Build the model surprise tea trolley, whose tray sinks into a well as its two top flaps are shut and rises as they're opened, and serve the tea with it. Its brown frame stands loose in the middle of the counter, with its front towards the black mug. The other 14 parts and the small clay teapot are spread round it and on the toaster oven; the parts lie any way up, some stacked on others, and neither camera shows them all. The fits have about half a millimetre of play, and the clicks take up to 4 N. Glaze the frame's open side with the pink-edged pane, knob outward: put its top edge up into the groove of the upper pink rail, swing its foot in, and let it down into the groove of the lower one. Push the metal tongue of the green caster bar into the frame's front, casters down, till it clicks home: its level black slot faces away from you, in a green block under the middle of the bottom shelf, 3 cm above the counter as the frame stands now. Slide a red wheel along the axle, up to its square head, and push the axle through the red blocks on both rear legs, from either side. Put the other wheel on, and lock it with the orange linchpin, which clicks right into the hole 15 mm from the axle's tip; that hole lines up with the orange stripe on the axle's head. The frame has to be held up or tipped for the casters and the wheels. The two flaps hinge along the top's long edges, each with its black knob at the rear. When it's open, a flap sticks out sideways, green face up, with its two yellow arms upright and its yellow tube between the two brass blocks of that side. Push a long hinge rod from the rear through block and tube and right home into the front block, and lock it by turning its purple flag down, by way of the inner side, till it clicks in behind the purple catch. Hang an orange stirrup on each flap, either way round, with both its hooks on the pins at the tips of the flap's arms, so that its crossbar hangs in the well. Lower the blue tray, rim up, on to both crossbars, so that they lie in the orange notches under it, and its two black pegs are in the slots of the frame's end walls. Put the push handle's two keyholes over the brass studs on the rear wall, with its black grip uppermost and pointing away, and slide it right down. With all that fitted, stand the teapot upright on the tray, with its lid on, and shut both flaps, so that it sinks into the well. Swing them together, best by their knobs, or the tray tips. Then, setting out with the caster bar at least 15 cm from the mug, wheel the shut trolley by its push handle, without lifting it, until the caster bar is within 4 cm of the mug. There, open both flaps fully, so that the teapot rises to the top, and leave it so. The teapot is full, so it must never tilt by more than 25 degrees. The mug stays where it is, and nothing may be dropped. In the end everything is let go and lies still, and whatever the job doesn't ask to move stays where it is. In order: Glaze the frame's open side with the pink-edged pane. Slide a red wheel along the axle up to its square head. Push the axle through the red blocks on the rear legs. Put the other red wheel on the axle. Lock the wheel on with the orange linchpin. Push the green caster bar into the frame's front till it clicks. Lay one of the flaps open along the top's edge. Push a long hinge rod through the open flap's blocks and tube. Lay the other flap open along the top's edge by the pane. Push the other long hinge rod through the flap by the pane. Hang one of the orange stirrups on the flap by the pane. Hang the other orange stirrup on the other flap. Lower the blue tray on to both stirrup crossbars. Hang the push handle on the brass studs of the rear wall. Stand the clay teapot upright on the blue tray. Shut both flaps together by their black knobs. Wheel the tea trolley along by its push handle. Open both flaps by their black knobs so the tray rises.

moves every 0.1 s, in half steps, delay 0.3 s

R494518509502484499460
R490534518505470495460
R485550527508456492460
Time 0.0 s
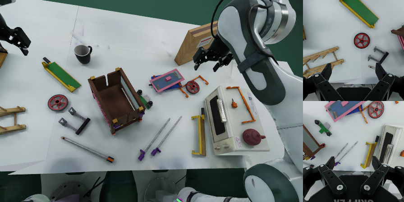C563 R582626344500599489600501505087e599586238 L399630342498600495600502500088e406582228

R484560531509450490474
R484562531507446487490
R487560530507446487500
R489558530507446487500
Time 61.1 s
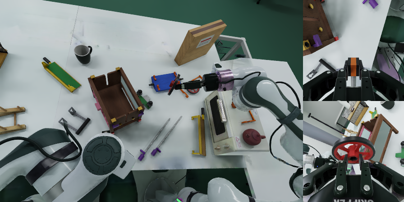C563 R552637328406533493524581554029e670623226 L488664268497598517526517405023e405585172

L485430554507444477490
L484436558506446477490
L485438562506446477490
L484444566504446476490
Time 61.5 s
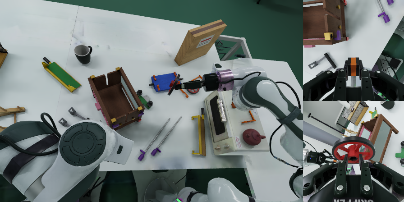C563 R552637328406533493524581554029e670623226 L486652275503598521550517415023e406586169

L486446569504444474490
L488450575502444474490
L491454580502446474490
L494458587503446472490
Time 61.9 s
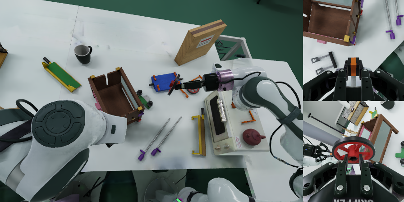C563 R552637328406533493524581554029e670623226 L484643284509597524571511430023e408586169

L494464593503446472490
L496468596501446469490
L495470598499446469490
L495474600499448469490
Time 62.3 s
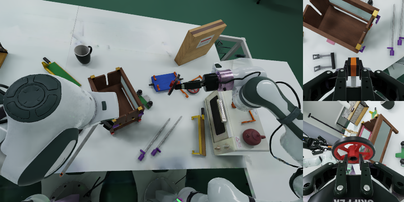C563 R552637328406533493524581554029e670623226 L481637292514595527585503447023e411586171

L494476601497448469490
L494480601497448469490
L494482601496448466490
L494484603496448466490
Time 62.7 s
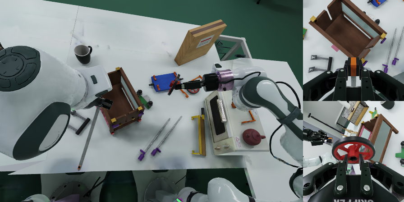C563 R552637328406533493524581554029e670623226 L479633306521593531595488471023e414584177

L492486603496448466490
L492488603494448466490
L492490603494450466490
L492492605492450465490
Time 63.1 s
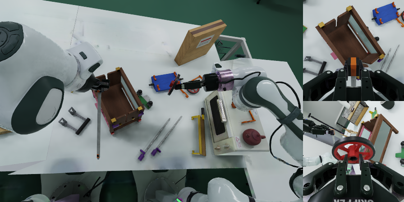C563 R552637328406533493524581554029e670623226 L477630319527590534596473493023e416582185

L492496605492450465490
L492498605490450465490
L492500605490450465490
L492502605488452464490
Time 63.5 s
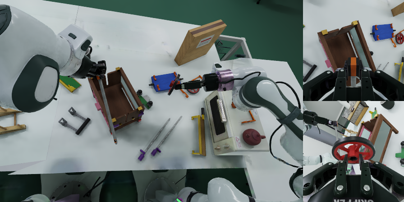C563 R552637328406533493524581554029e670623226 L475629331533587536590459516023e416580194

L492504605488452462490
L492508605486452462490
L492510605486452462490
L492514605486454462490
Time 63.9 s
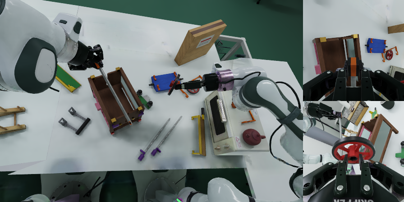C563 R552637328406533493524581554029e670623226 L472630344539584539577447536023e416579204

L492518603486454462490
L491526599485454461490
L491532590484456463490
L494524568488466471490
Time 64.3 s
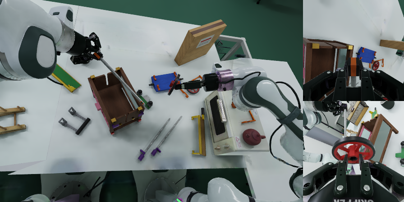C563 R552637328406533493524581554029e670623226 L471633357545579541558439555023e414580214

L511514542492476480490
L524500518497482487490
L532492504500486492490
L535490498501488494490
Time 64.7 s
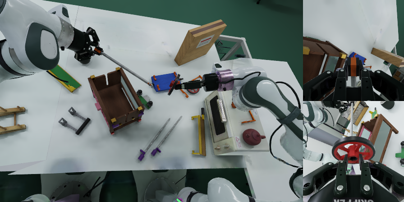C563 R552637328406533493524581554029e670623226 L470639366549576542540437567023e413581222

L531494497501490496490
L523496499501490496490
L516498500503490497490
L515498499502490499490
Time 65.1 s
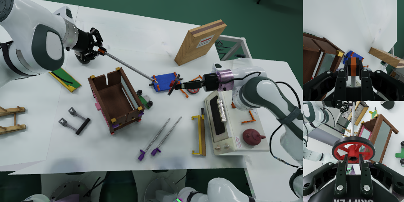C563 R552637328406533493524581554029e670623226 L474638366550576542538437568023e413581224

L515500499502490499490
L513500499502490499490
L506500501502488499490
L500502502502488499490
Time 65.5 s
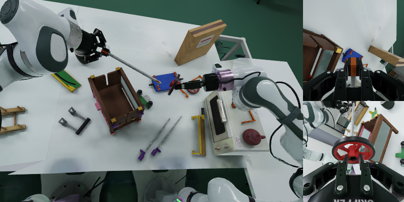C563 R552637328406533493524581554029e670623226 L478638365551575542537437568023e413581224

L495502503502490500490
L495504503502490500490
L495504503502490500490
L496504501502492500490
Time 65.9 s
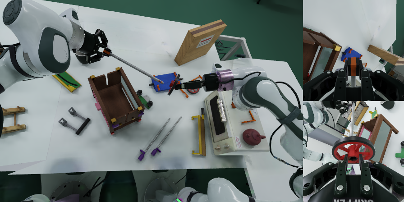C563 R552637328406533493524581554029e670623226 L479638365551575542536437568023e414581224

L494504499
L492502498
L493498496
L495496497
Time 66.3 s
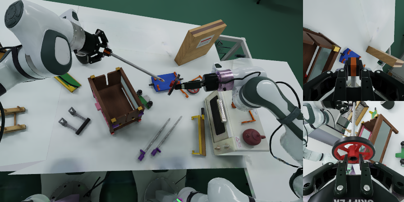C563 R552637328406533493524581554029e670623226 L479638365551574544533436569023e414581223

L497498497
hold
hold
hold
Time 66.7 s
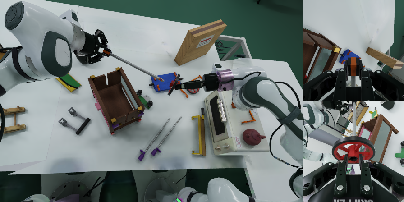C563 R552637328406533493524581554029e670623226 L478638365550574545533436569023e414581223

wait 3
L508496500
L517494498
L521492497
L523490497
L520488501
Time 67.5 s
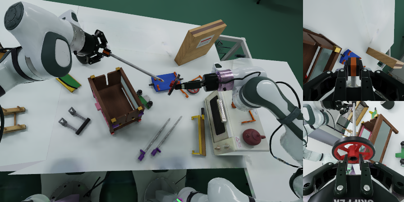C563 R552637328406533493524581554029e670623226 L479638364549574545534436569023e414581222

L520486503
L522484503
L524484504
L519486505
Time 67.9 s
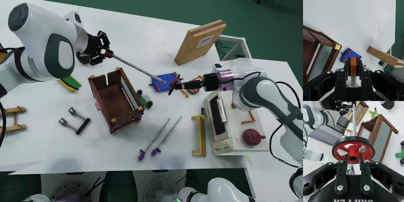C563 R552637328406533493524581554029e670623226 L481638363549575544534436569023e414581222

L515488506
L511490507
L509492506
L509494506
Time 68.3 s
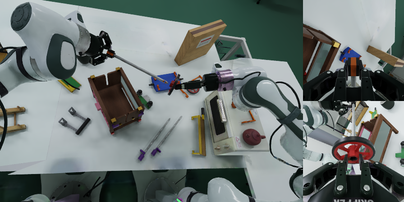C563 R552637328406533493524581554029e670623226 L483637363549575544534437569023e415581222

L504496507
L503500507
L500502508
L501504506
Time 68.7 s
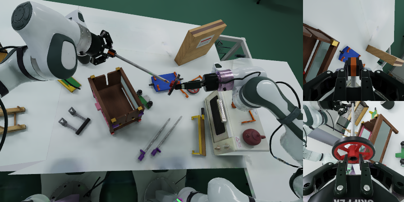C563 R552637328406533493524581554029e670623226 L484636363549575545534436569023e415581222

L501504504
hold
hold
hold
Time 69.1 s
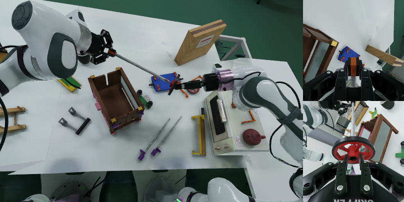C563 R552637328406533493524581554029e670623226 L484636364550574545533436569023e415581223

hold
hold
L500498498
L503498497
L503498497
L503500497
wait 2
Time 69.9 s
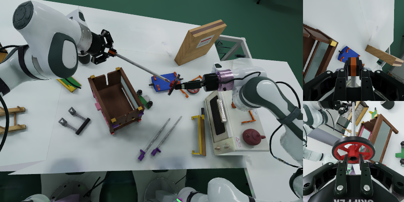C563 R552637328406533493524581554029e670623226 L485636364550574545533436569023e415581223

hold
L501500496
L501502494
L501502494
L501502496
L499502496
L499502496
L499502496
L499502496
L499502496
L499502496
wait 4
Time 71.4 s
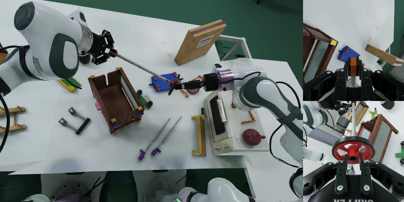C563 R552637328406533493524581554029e670623226 L485636363550574545533436569023e415581223

hold
hold
hold
hold
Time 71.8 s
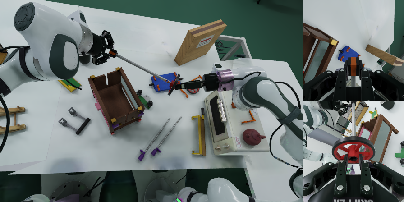C563 R552637328406533493524581554029e670623226 L485636363550574545533436569023e415581223

hold
L504500499
L509500498
L514500495
L516500494
L516500494
L516502494
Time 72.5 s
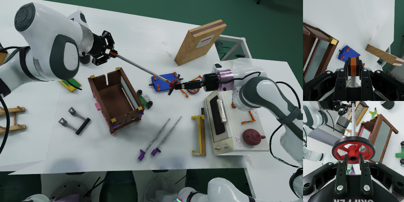C563 R552637328406533493524581554029e670623226 L486636362550574545533436569023e415581222

L511500496
L507500497
hold
hold
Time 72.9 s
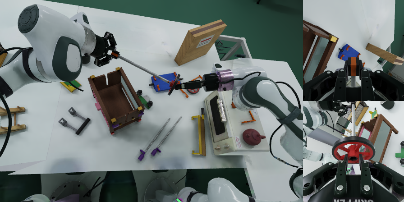C563 R552637328406533493524581554029e670623226 L488636361550574545533436569023e415581222

hold
R496500501 L506500499
R493500503 L509500496
R489500504 L514500495
R486500507 L516500494
R482500508 L518500492
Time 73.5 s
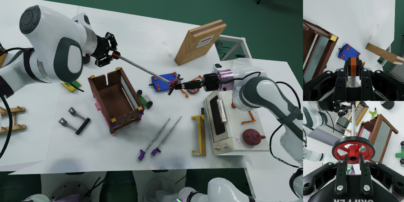C563 R552637328406533493524581554029e670623226 L489636361550574545533436569023e415581222

R477500511 L521500491
R472500516 L528500488
R469502519 L534500486
R457502527 L551500477
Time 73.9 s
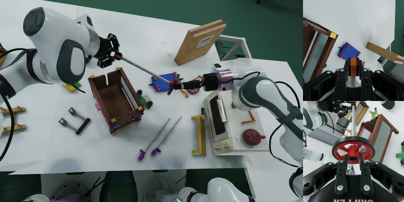C563 R551637328406533493524581554029e670623227 L491636360550574545534436569023e416581222

R447502533 L565500470
R440500537 L576500465
R435498540 L581502462
R435498540 L581502462
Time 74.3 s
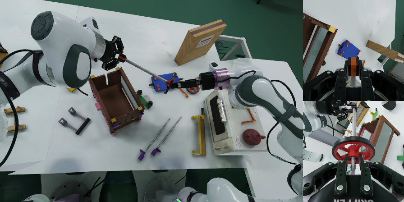C563 R546638330406532493524580555029e668622231 L498636357549574545533436569023e417581221

R440498537 L573504468
R451498534 L561504476
R458498531 L554504482
R464498529 L549504485
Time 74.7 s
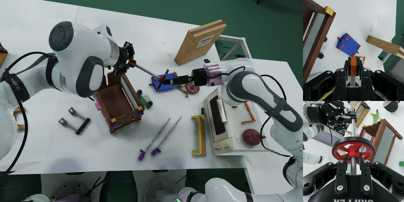C563 R539638333406533492523580555029e665621237 L507636352549574545533436569023e418581220

R467498527 L548506487
R465498525 L554506482497506497490
R463498526 L560506479497506497490
R461498526 L568506475497508495490
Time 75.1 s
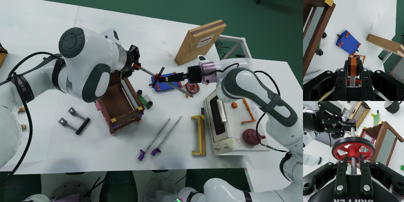C563 R535638335406533492523580556029e663621241 L511636349548574547533436569023e419581220

R461496526 L568504473497508495490
R460496523 L570504472495510495490
R463498524 L561504477497508495490
R474500525496504499490 L544504490497506497490
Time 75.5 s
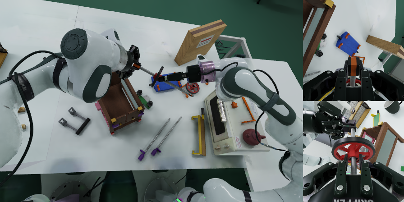C563 R534638336406532492523580555029e662621242 L512636349547575548532436569023e419581220

R480500524496506499490 L534504496
R483500521496506499490 L531502497
R485498521496506499490 L533502498497504497490
R485498521496506499490 L534500496497506497490
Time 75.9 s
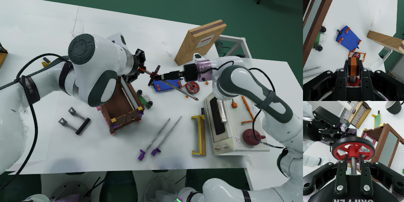C563 R530638337406533491522580556029e661620244 L517636346548574546533436569023e419581220

R485498521496506499490 L534500496497506497490
R485498521496506499490 L534500496497506497490
R483498519 L532502495497506497490
R484498517 L530502493497506497490
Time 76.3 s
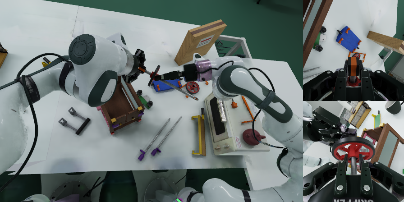C563 R530638337406532491522580556029e661620245 L517636346548574547533436569023e419581221

R484498515 L531500491499506498490
R484498515 L531500491499506498490
R485498513 L531500491499506498490
R485498511 L529500490499506498490
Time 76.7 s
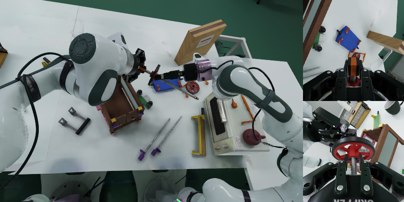C563 R530638338406532492523580555029e660620245 L517636347548574546533436569023e419581221

R487498511 L527500492
R491500510 L518500494
R498500508 L508500500
R503502505 L499500506
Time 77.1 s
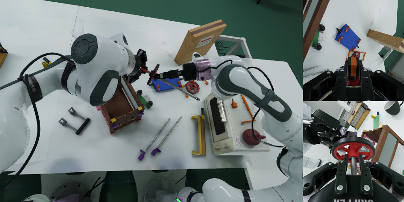C563 R529637338406532493523580555029e659619245 L520636346549574545533436569023e420582222

R503500505 L499500504
R503500505
hold
hold
